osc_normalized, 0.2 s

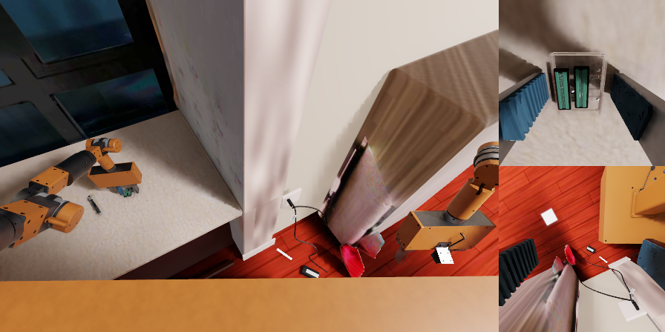R 228 -429 254, -24 0 -97, -1 100 1, 88. L 576 514 16, 0 1 -100, 14 -99 -1, 56. Base. Camera 60 1 885, 59 0 -81, -1 -100 -1

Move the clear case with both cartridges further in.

[0.000, 0.000, 0.000, 0.000, 0.000, 0.000, -1.00, 0.004, -0.028, 0.070, -0.002, 0.002, -0.009, -0.29, 0.000, 0.000, 0.000]
